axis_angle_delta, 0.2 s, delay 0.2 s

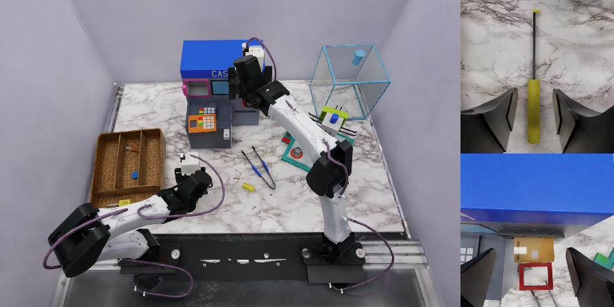R 501 -30 268, 86 5 -51, 5 -100 -1, 81. L 246 161 71, 83 1 -55, 3 -100 2, 40. Camera -160 21 979, 49 1 -87, 0 -100 -1

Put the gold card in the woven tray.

right position: 0.3 0.0 -2.1; rotation: -0.63 0.55 0.54 0.8; gripper: 8.1
left position: -0.4 0.5 0.9; rotation: 0.81 0.57 -0.16 1.1; gripper: 4.0
